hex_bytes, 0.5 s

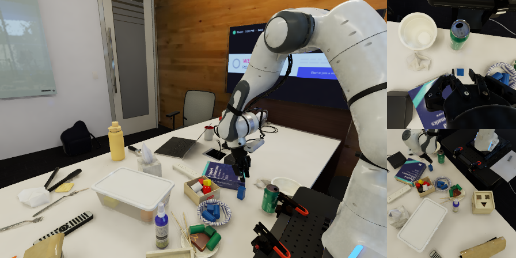R 266 524 785, 27 94 -23, -64 0 -77, 50. Camera 642, 1 34 94, 100 -3 0

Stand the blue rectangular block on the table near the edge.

8037FF7FF8058027F76E5
